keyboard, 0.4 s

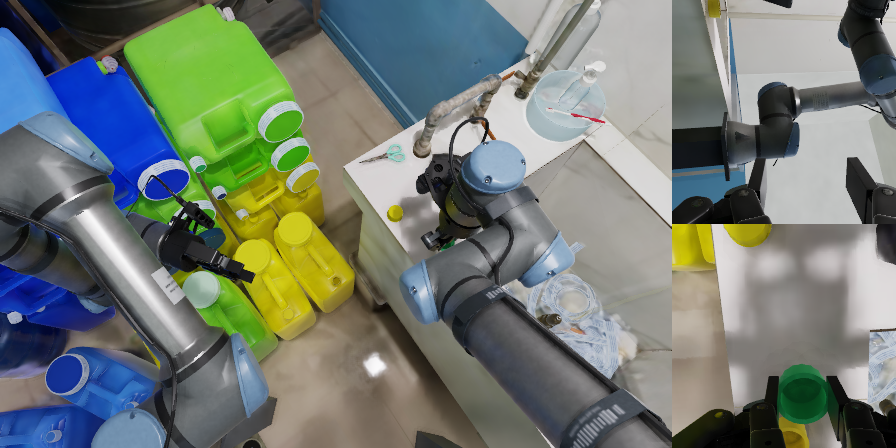R 203 813 266, 0 100 0, 86 0 50, 32. L -188 780 193, 92 -17 -36, -16 -98 6, 52. Camera 877, -2 94 35, 100 2 0

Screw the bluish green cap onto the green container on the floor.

R> a12 r2 s4 i2 q1 j2 x31
